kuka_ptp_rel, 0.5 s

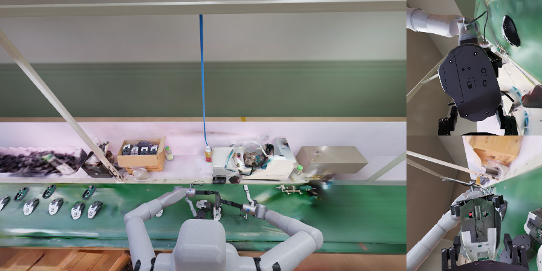R joints 62 59 -109 -88 124 12 58, 384 -111 163, 26 96 6, 31 -3 -95, 69. L joints -62 34 92 -71 66 -25 46, 434 -67 183, -1 -100 0, 45 -1 -89, 63. Camera -73 -7 1254, 70 2 -71, 1 -100 -2

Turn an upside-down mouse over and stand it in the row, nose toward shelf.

R: PTP_REL {A1 -1.74, A2 -0.13, A3 3.03, A4 -0.31, A5 -1.06, A6 0.80, A7 -1.49}
R: GRIP(29.5)
L: PTP_REL {A1 0.04, A2 -0.01, A3 -0.02, A4 0.02, A5 0.05, A6 -0.02, A7 -0.02}
L: GRIP(22.5)
